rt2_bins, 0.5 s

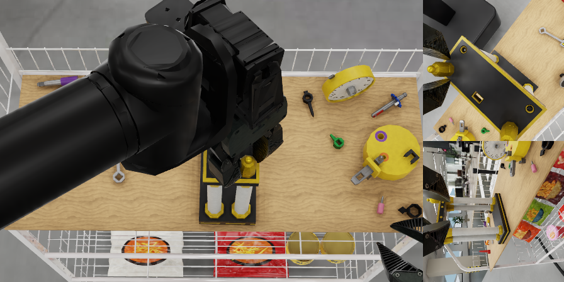R 425 -196 188, 60 72 -34, -77 64 1, 28. L 501 -11 245, -11 -9 -99, 64 -77 0, 28. Camera 238 30 1025, 35 0 -94, 1 -100 0

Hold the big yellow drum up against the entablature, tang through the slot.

0 128 128 128 128 128 128 179 129 130 141 128 128 128 177
